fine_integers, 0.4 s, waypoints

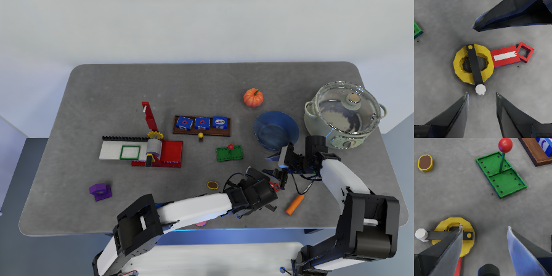R 328 -220 73, 27 69 -67, 93 -37 0, 43. L 241 -163 67, 46 -32 -83, -56 -83 1, 27. Camera -2 3 914, 47 -1 -88, -3 -100 0
32843,-21990,7283,-20814,-14207,-9259,4290,24076,-16346,6674,27196,-8264,8290,2681

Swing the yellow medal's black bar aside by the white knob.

29304,-24569,6068,-20638,-14263,-9295,4216,24205,-16401,6816,27239,-8152,8404,2612
